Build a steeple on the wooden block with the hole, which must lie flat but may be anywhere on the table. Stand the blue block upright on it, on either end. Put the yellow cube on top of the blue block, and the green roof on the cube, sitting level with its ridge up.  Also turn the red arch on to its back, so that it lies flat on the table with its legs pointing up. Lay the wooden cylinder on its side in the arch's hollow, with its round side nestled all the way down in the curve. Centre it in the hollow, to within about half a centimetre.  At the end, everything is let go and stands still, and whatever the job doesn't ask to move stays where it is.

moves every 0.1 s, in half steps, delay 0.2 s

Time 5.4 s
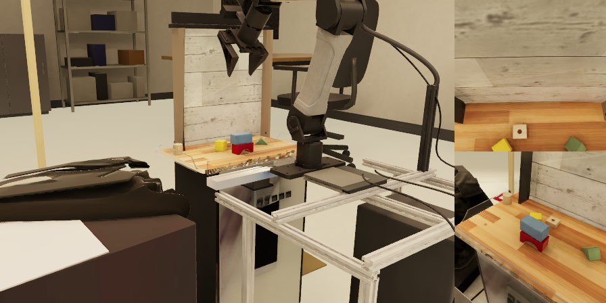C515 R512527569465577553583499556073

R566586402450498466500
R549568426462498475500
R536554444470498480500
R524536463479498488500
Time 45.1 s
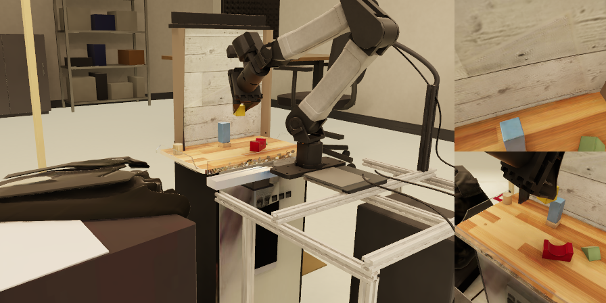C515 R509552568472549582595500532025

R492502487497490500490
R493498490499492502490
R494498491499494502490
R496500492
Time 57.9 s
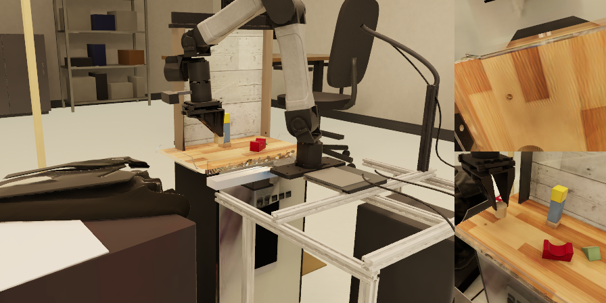C515 R499565545503600498471503596024

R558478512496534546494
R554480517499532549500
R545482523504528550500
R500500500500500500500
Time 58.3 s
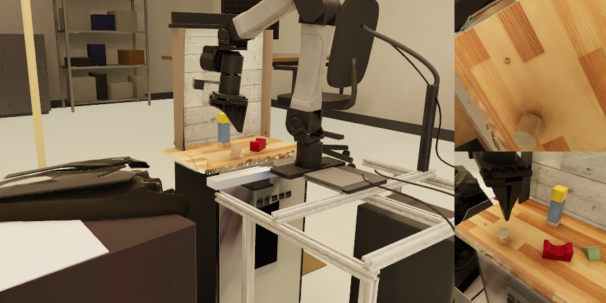C515 R512563547483598496494503600000

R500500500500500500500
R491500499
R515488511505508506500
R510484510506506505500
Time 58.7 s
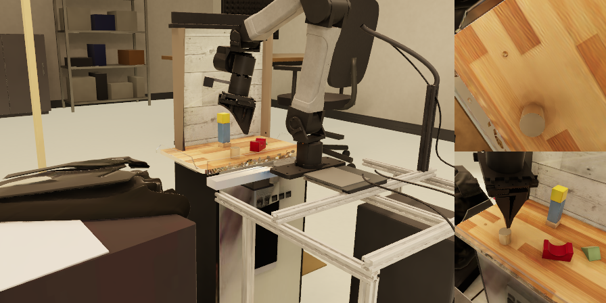C515 R514565546479598493497506600000

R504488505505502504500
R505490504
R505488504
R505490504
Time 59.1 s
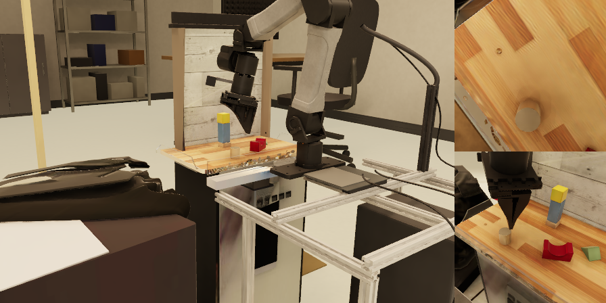C515 R515564547478598495499505600000

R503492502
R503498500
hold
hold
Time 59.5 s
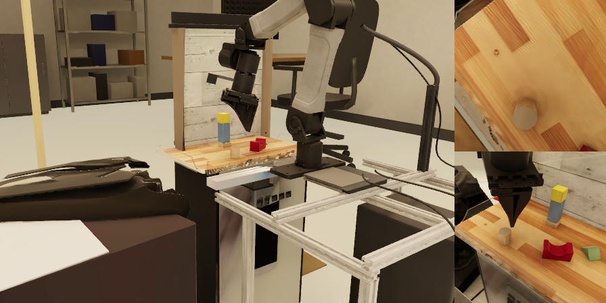C515 R515563547477597497500503600000

R506502502506500485500
R511506505511500471500
R506512505511494458500
R498516503506490450500
R491516506506490450538
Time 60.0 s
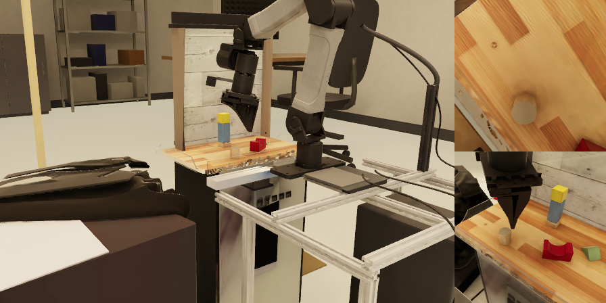C515 R516564546487599499498501600000

R485512507509488454538
R485512504507490463540
R482512504504492474525
R486508505503496485509
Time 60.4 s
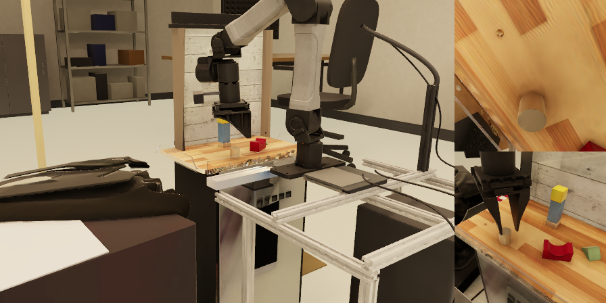C515 R514567546511599500489502599045

R491502506503498492505
R491498506
R489500505
R488500503
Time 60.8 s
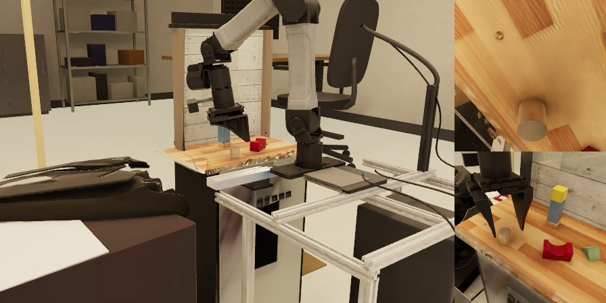C515 R514568546517599500487502599053

R488500503
R488500503
R493502503
hold
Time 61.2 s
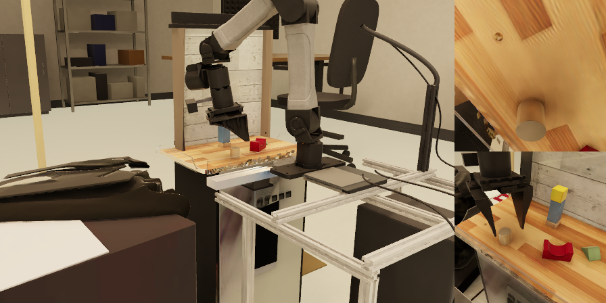C515 R513568547517598501487501599053

hold
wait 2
R494508501504502491500
R490514500507506483500
R472528502508504479500
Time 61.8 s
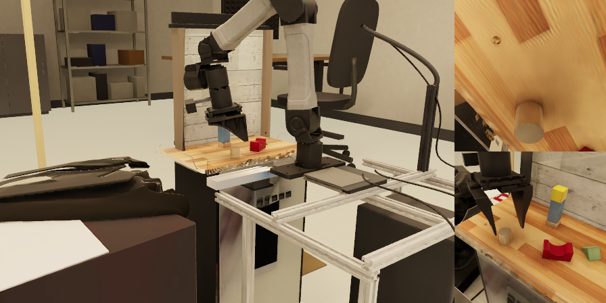C515 R512568547519598502487501599053

R460538503510504480500
R470544500506502485500
R482550497503502490500
R494534498502502494500
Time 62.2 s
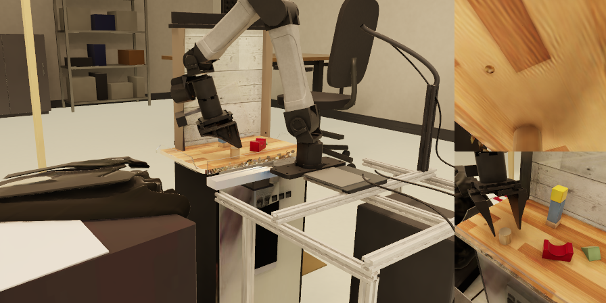C515 R507575546531595504487500599053

R496522502
R496510502
R495504504
R496504502
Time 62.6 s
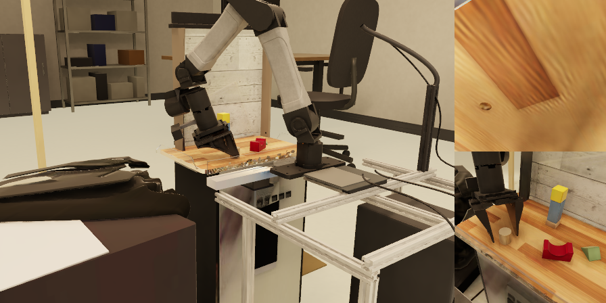C515 R506579546534594504487500599053

R499504502
R499504502
hold
hold
hold
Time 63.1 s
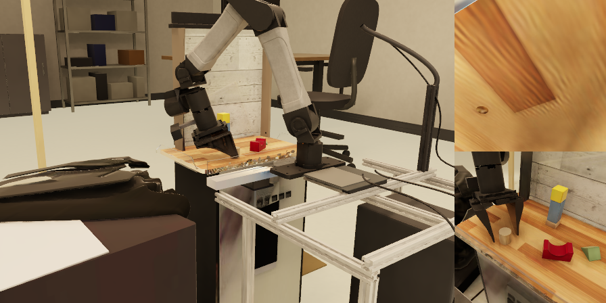C515 R506579546533594505487499599053

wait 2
R504500498
R504500498
hold
R504500498497500498460
R503498500498500499460
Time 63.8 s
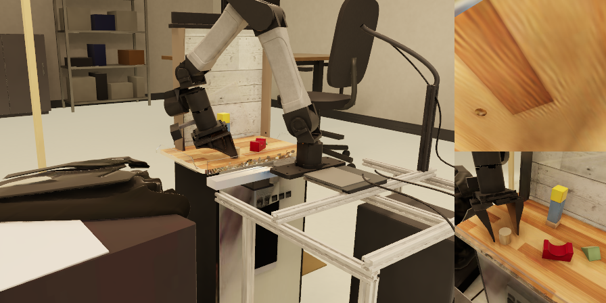C515 R506579546533594505487499599053

R503492500496500499460
R504482501494502501476
R506474499494502505477
R504468498491502509477
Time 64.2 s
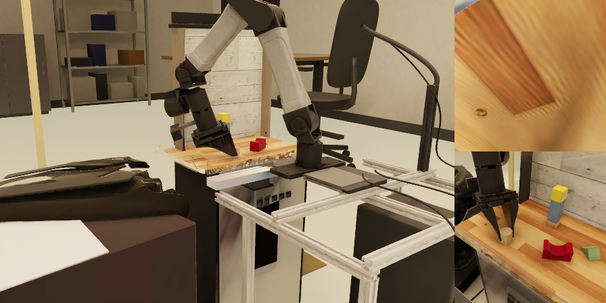C515 R506579546533594505487500599024

R503460510492508529490
R503452520493512547490
R515452533495520565490
R517458542498522575490
